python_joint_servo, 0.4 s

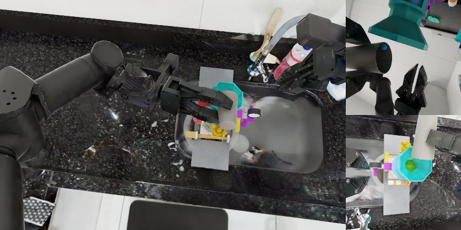R joints -70 -58 60 -114 -10 52 83, 451 -189 308, 0 34 -94, 100 0 0, 10. L joints 112 149 88 -59 146 72 -32, 373 -56 295, -23 -97 9, 32 1 95, 46. Camera 160 48 884, 31 4 -95, 12 -99 0
right.servo_j([-1.225, -1.007, 1.052, -1.993, -0.167, 0.911, 1.456])
right.gripper.move(0.010)
left.servo_j([1.959, 2.604, 1.544, -1.032, 2.546, 1.264, -0.559])
left.gripper.move(0.046)

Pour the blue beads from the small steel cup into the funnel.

left.servo_j([1.927, 2.636, 1.467, -0.974, 2.637, 1.299, -0.547])
left.gripper.move(0.028)
